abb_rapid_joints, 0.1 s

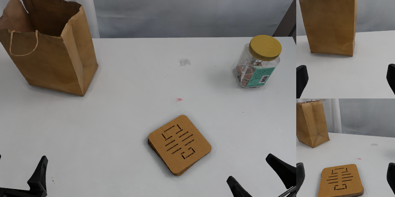R joints 13 2 -1 3 13 4, 161 -204 206, 86 50 -14, 48 -87 -12, 100. L joints -2 0 -1 13 18 -13, 180 285 192, 98 -9 -20, -9 -100 0, 100. Camera 5 0 721, 54 2 -84, 2 -100 -1
T_ROB_R: MoveAbsJ [12.6,1.6,-0.7,3.3,12.8,3.5], vmax, fine, tool0;
T_ROB_R: g_MoveTo 99.8;
T_ROB_L: MoveAbsJ [-1.6,0.4,-0.5,12.9,18.0,-12.7], vmax, fine, tool0;
T_ROB_L: g_MoveTo 99.8;

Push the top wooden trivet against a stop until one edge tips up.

T_ROB_R: MoveAbsJ [12.5,5.2,-2.2,2.8,12.7,3.9], vmax, fine, tool0;
